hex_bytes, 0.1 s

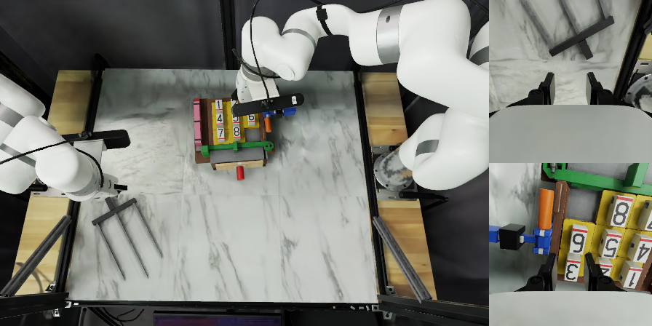R 27 822 471, -1 100 0, -97 -1 -23, 30. L -367 836 213, -9 99 13, -99 -8 -7, 39. Camera 991, 0 94 33, 100 0 0

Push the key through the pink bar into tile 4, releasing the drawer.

7927527EC8097F16A1A9784683C8AB7EE79F6C98C7
